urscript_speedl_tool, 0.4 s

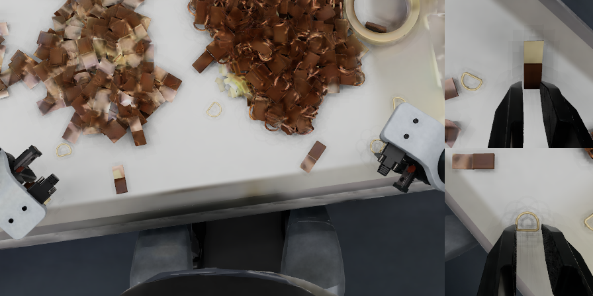R 191 686 52, -45 86 24, 54 5 84, 20. L -278 683 6, 12 98 -13, -72 -1 -70, 13. Camera 715, -3 100 8, 100 3 0

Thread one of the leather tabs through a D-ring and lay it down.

speedl(in_tool([0.033, -0.015, -0.009, 0.16, 0.19, -0.08]), a=5) # right
rq_move(255) # right
speedl(in_tool([0.033, -0.044, -0.018, 0.05, 0.05, -0.20]), a=5) # left
rq_move(255) # left
